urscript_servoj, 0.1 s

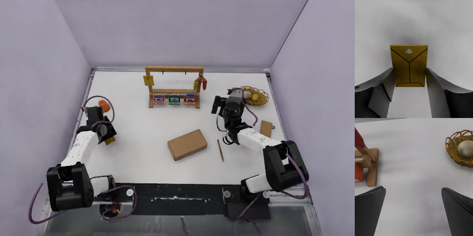R joints 18 84 38 26 23 9, 408 -230 142, 94 -9 -33, -11 -99 -4, 86. L joints 7 70 38 -28 -9 -22, 259 355 73, 46 22 -86, 52 -85 7, 49. Camera -149 10 974, 50 0 -87, 1 -100 1
servoj([0.3105, 1.4665, 0.6551, 0.4515, 0.3951, 0.1558]) # right
rq_move(14) # right
servoj([0.1175, 1.2223, 0.6685, -0.4903, -0.1545, -0.3906]) # left
rq_move(116) # left

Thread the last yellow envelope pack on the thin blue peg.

servoj([0.1814, 1.3770, 0.6633, 0.1864, 0.2650, 0.1930]) # right
rq_move(12) # right
servoj([-0.0218, 1.1755, 0.6506, -0.3562, -0.2599, -0.4569]) # left
rq_move(152) # left
